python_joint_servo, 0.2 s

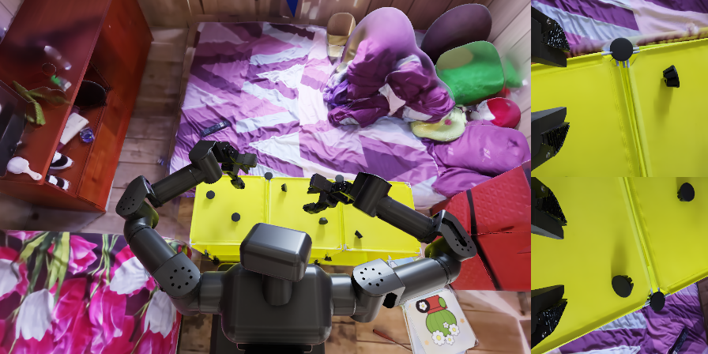R joints -62 -71 67 -134 -57 56 24, 361 -141 71, 14 51 -85, 96 -28 -1, 54. L joints -72 48 -76 -107 11 43 -73, 447 121 75, -7 -34 -94, -98 22 0, 47. Camera 14 34 1181, 37 0 -93, 2 -100 1
right.servo_j([-1.077, -1.238, 1.164, -2.331, -0.996, 0.984, 0.410])
right.gripper.move(0.054)
left.servo_j([-1.259, 0.832, -1.324, -1.873, 0.187, 0.743, -1.280])
left.gripper.move(0.047)

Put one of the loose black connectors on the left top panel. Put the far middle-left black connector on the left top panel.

right.servo_j([-1.075, -1.382, 1.202, -2.242, -0.828, 0.788, 0.633])
left.servo_j([-1.278, 0.676, -1.335, -1.707, 0.104, 0.611, -1.376])
left.gripper.move(0.050)
